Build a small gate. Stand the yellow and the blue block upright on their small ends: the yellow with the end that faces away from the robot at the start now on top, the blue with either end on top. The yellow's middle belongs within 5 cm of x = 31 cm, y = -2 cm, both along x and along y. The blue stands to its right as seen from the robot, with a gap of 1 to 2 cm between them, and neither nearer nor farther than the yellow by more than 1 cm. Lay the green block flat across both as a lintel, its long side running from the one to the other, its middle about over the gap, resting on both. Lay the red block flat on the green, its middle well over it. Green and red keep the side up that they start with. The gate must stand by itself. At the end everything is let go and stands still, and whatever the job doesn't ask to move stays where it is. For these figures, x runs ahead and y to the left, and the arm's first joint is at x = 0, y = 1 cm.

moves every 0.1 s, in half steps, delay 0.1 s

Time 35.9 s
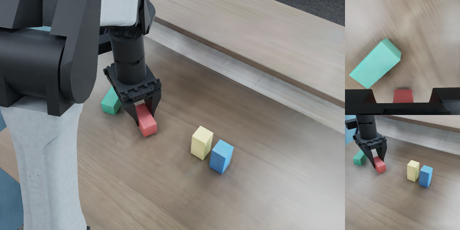C553 R482646359499600499589501546026

R504504504
R504504502
R504504502
R504504502
R502504500
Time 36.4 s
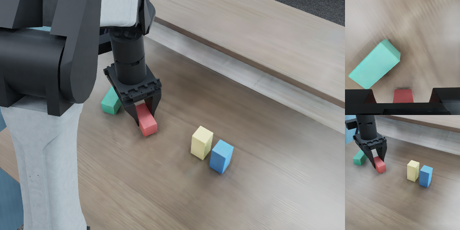C553 R482646359500600500588501547026

hold
hold
hold
hold
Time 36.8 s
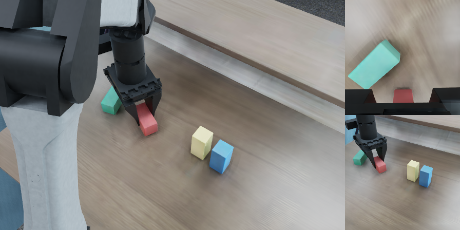C553 R482646359500600499588501547026

hold
hold
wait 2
R500500500500500502523
R500500500500500502523
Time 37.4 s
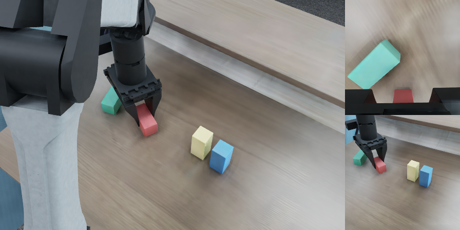C553 R482647359499600499588501547026

R500500500500500500522
hold
hold
hold
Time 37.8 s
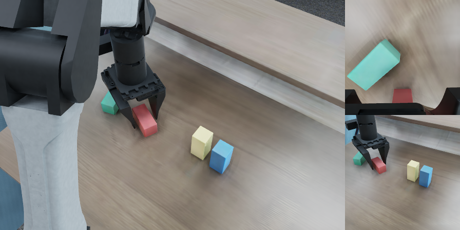C553 R483647359499600499588501547047

hold
hold
R500490500500500500527
R500482500500500500527
R500456500500500500516
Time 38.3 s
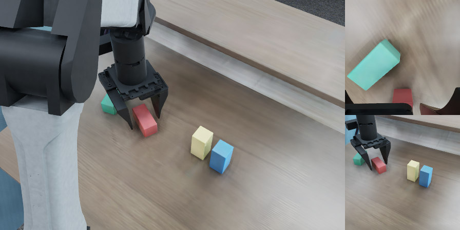C553 R482646359499600499588501547076

R500430500
R495412509502508500500
R487402515504516500500
R470416523506538499500
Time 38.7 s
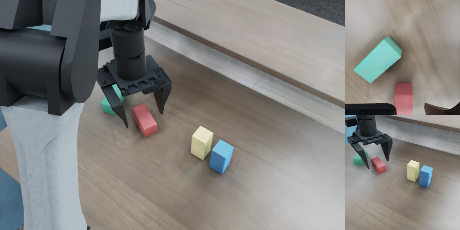C553 R482639361499600498590502544074

R452434527506558499500
R431454533504582500500
R414468541500600500500
R414482541498602500500
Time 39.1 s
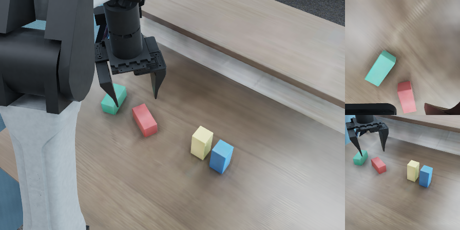C553 R474634367500600501599500511074

R421488536496600500500
R440486522496580500500
R457482516498562500500
R473480511500540500500
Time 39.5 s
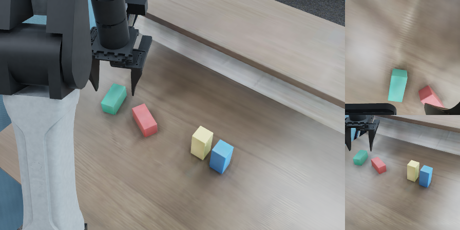C553 R466635371500600500597500478074

R483482508500524498500
R487484507500514498500
R488484505500508498500
R490484505
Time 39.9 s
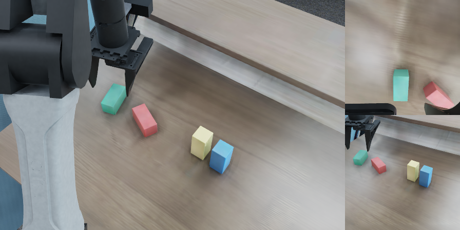C553 R465634371499600499595500469074

R492484505
R494486505
R498492502
hold
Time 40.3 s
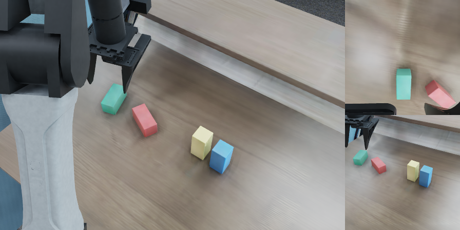C553 R463632372500600500595500467074

hold
hold
hold
hold
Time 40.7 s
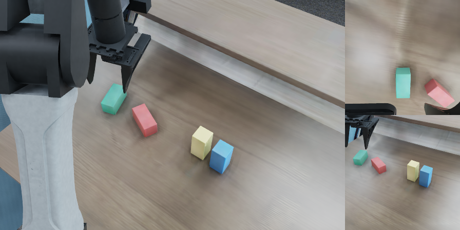C553 R464633371500600499594499467074

hold
R503516508
R506530516502502500500
R508552517
R508568521504504500500
R508570517506504501500
R505570508
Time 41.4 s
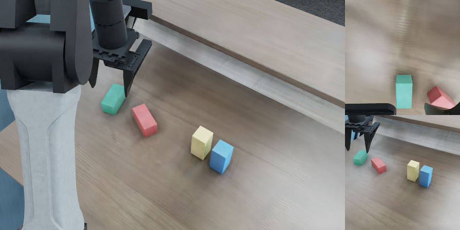C553 R464640374500600499594499467074

R502554502502502500478
R502538504504502502478
R502524504504502502490
R504518500502502502510
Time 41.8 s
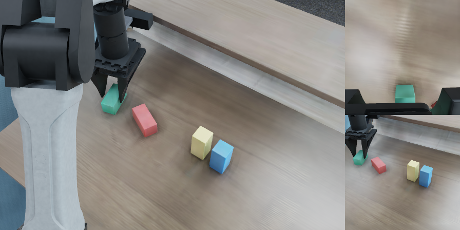C553 R464645374501600499594499467053

R502516496
R501516494
R501516494
R501512494
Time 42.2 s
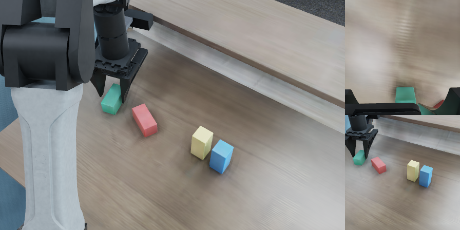C553 R464646374501600499594499467051

R502506498
hold
hold
hold
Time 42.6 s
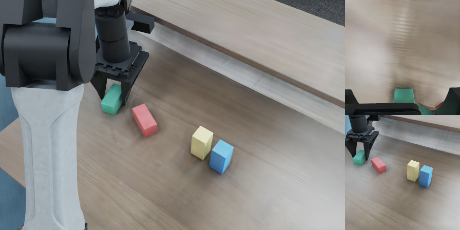C553 R464647374501600500594499466051

hold
hold
R498498498500500500460
R498498498500500500460
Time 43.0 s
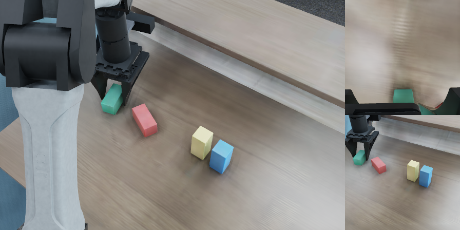C553 R464647374500600499594499466033

R498498500500500500462
R500498500500500500474
R500498500500500500474
R500498500500500500475
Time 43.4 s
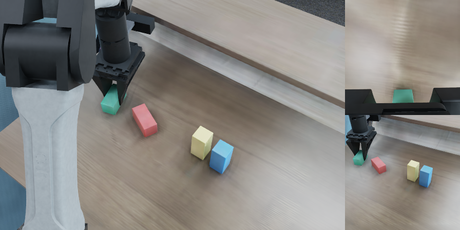C553 R464647374500600499594499466027

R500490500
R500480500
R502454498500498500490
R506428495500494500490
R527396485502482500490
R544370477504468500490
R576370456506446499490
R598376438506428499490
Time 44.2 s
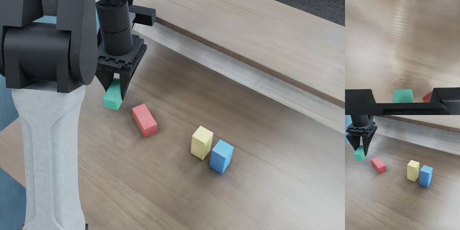C553 R472634370500600499598499478018

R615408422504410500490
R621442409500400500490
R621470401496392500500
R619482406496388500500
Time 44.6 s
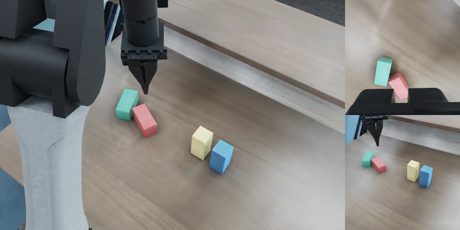C553 R489627358500600499599500512000

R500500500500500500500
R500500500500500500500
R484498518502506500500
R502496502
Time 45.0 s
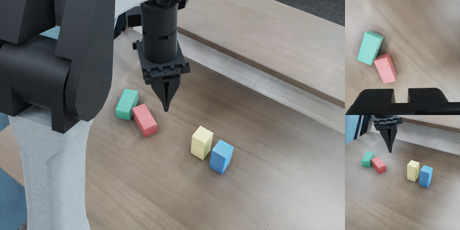C553 R492627353499600496597502523000

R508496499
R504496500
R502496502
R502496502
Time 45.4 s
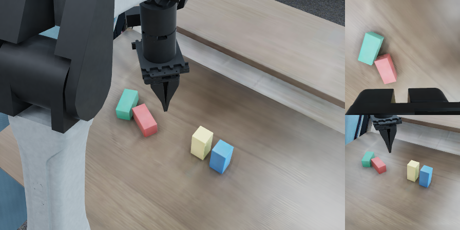C553 R493627353499600496598502522000

R491496511506502499540
R480496520510510499540
R449496547522530500540
R421496574534548503520
R397502595544560502500
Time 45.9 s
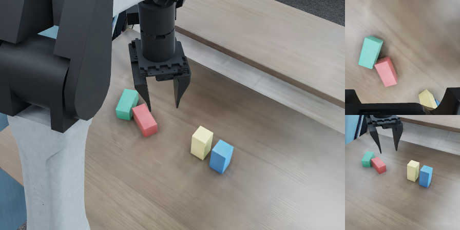C553 R487629358500600502599500510048

R388502604552568501500
R413504589548560499500
R439506575542550498500
R473498553530536497500
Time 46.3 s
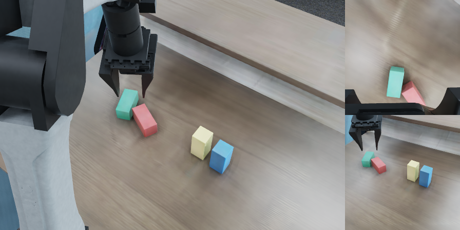C553 R473633367502599517599500490048

R492490537522524498500
R503482526518516496500
R504482518514512495500
R503482510510508495500
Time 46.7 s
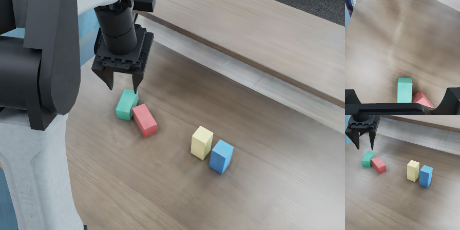C553 R472634371502597522598502482048

R505484506508506495500
R506484503508504495500
R504488504506504495500
R502494502
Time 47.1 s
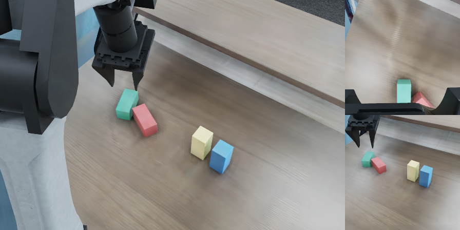C553 R473632372505597526598500479048

hold
hold
R498504498
R498504498
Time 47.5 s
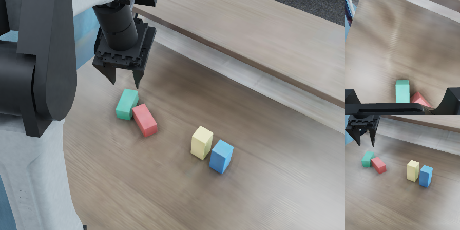C553 R473631372506596526598500478048

R498502498
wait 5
R498508502
R499512506
R499518508
R501522510
R501528512
R501532512
R501542508
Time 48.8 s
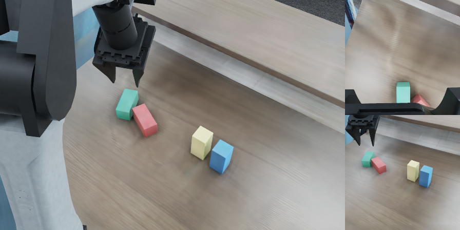C553 R473632374507596528598500478048

R501546506
R500548504
R500548504
R501548506
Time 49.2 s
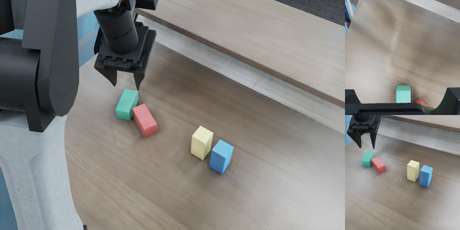C553 R473636374507596527598500478048

R501548506
R501546506
R500542504
R500540502
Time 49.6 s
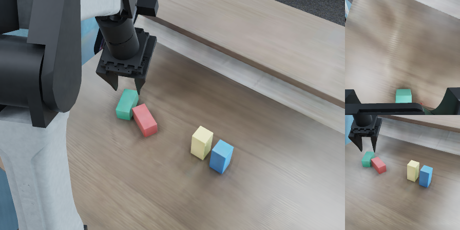C553 R473640375507596528598500478048

R500540502
R500540500
R498540500
R498536500
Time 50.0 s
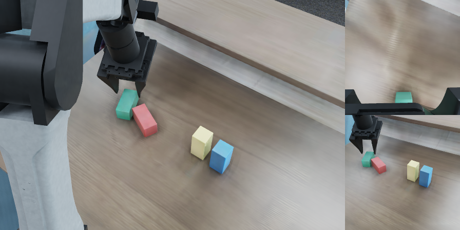C553 R473642375507596528598500478048

R498532500
R500528500
R500528498
R500528498494498503500
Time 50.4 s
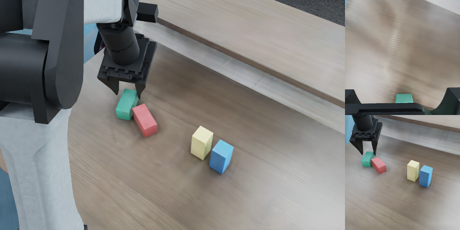C553 R473643375507596528598500478048

R500530496494498503500
R500528496494498503500
R500526496494500503500
R500526496494500503500
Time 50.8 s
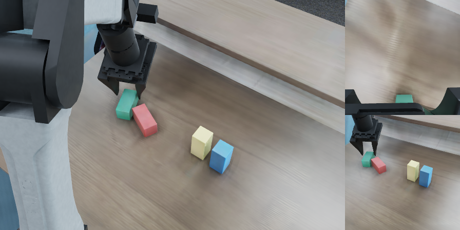C553 R473644375507596528598500478048

R500524496494500503500
R500522496494498503500
R500512498
hold
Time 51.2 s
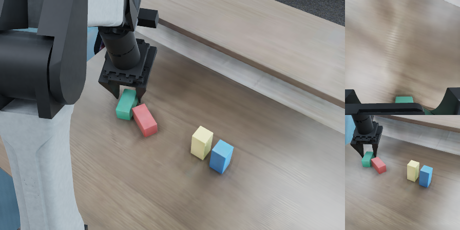C553 R473647375506596525598500478048

hold
hold
hold
R498498502500498500460
R498498502500500500460
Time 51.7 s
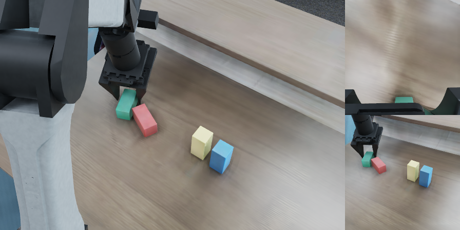C553 R473647375506597525598499479035

R500498502500500500466
R500498502500500500474
R500498502500500500475
R500498502500500500475
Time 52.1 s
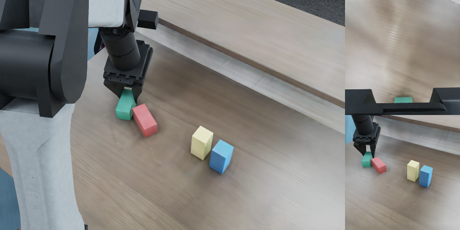C553 R473647374506597525598500479027

R500488502
R500478502
R500450502
R500424502
R510396495502494500490
R516378482502486500490
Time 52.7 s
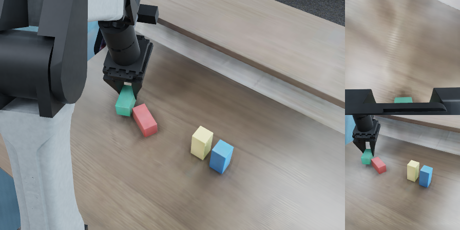C553 R473642376506597525598499479027

R536380458502468500490
R556390442502454500490
R579420422502434500490
R589446411500418500490
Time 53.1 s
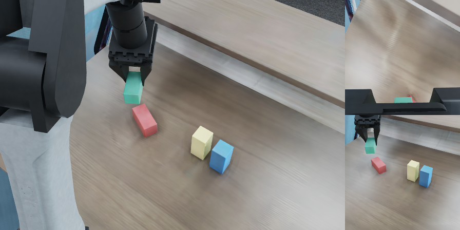C553 R482629370501597526600500496027

R591464404500404500490
R588478397498398500490
R580486395498394500490
R576486400498392502490
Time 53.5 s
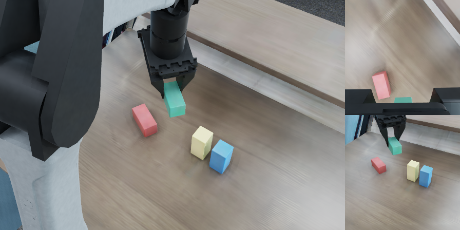C553 R502627355489597522591501542027

R563490411500402502490
R553496424502410502490
R531506449502430502490
R516516464502446502490
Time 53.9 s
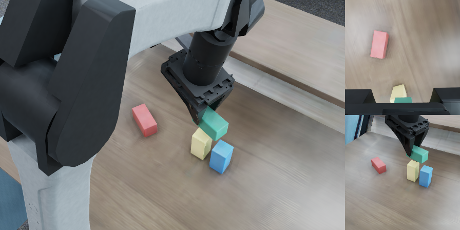C553 R513627346482597518572501570027

R500520478500466502490
R490520483498480504490
R487516489498488504490
R489514491498494504490
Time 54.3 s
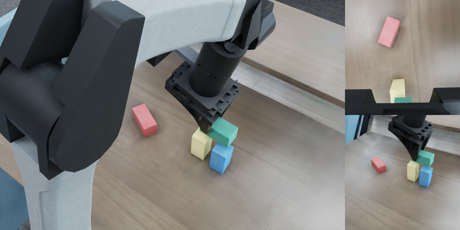C553 R514629344480597516561500579027

R491516493
R491518493
R493514495
R493510495
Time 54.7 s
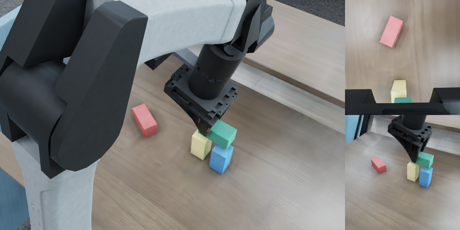C553 R513630343479597515560501580027

R496508496
R496506496
R496506496
R496504496
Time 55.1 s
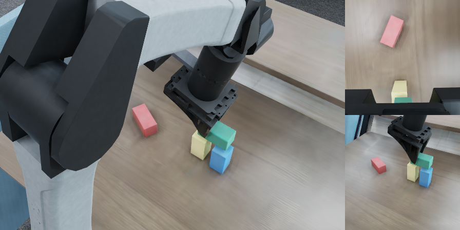C553 R513631343478596514560502580027

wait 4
R500496498
R498494498
R498490496
R498488496
R495488494
R495488490
R493490491
R495492490
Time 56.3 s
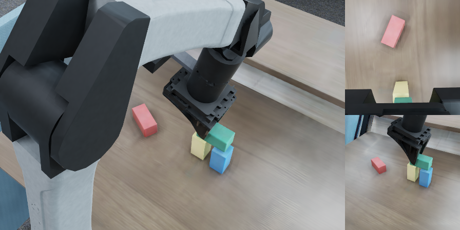C553 R512631343478596515560502580027

R495496492
R495498492
R495498492
R495498492
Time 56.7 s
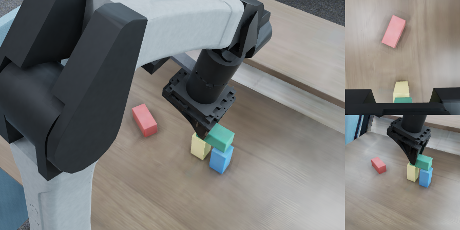C553 R512631343478596515560501580027

R495498492
R495498492
R495498492
R495498492
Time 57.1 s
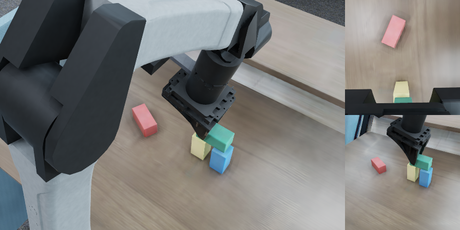C553 R512631343479596516560500580027

R495498494
R497498494
R497498494
R498498496
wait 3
R500498498498500500527
R500498498500500500527
R500498500500500498526
